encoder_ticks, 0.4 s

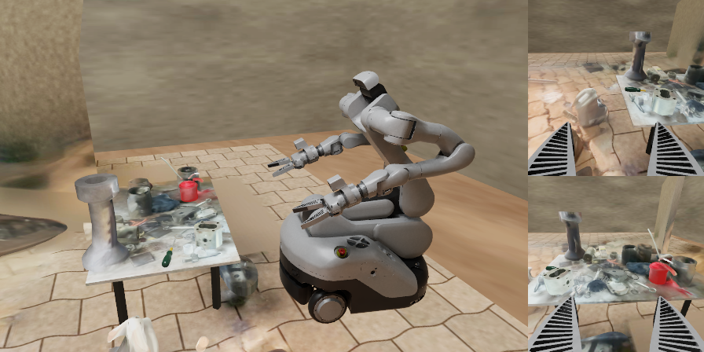R joints -127 3 8 -164 4 -17 6, 343 -259 225, 94 0 -35, 1 -100 2, 119. L joints 128 -4 -9 -164 -6 17 -6, 332 259 213, 93 0 -38, 0 -100 2, 119. Base. Camera 671 1547 863, -15 -93 -34, -99 16 0
606,2078,2143,184,2097,1853,2112,119,3508,2003,1950,185,1978,2247,1974,119,0,0,2048

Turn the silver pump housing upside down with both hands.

606,2078,2143,184,2097,1853,2112,119,3508,2003,1950,185,1978,2247,1974,119,15,13,2042
